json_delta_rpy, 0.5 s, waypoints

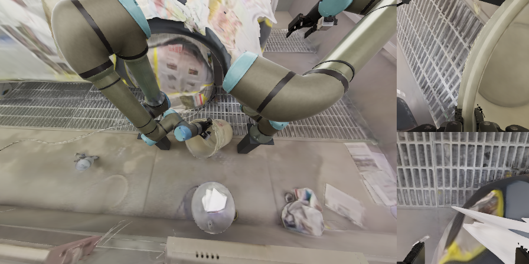R 378 -458 826, 48 0 -88, 0 100 0, 88. L 38 -42 454, 55 -50 -67, -45 50 -74, 12. Camera -352 5 1147, 43 4 -90, 5 -100 -2

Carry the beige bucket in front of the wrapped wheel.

{"left": {"position": {"x": -100.7, "y": 113.5, "z": -53.0}, "rotation": {"roll": -15.2, "pitch": -13.7, "yaw": 1.9}, "grip": 0.00}}
